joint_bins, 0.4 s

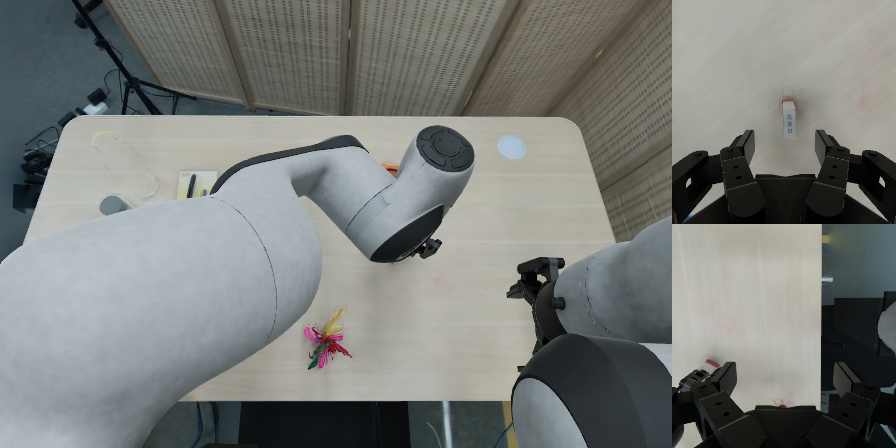R joints -1 -40 0 -154 -1 112 46, 324 -256 299, -3 -2 -100, -100 1 3, 85. L joints -16 31 -23 -107 16 135 -57, 509 -138 104, 1 0 -100, -58 -81 0, 54. Camera 271 -16 770, 38 0 -93, 3 -100 1

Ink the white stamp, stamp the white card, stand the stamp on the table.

128 128 128 128 128 128 128 255 125 133 129 134 129 127 126 163
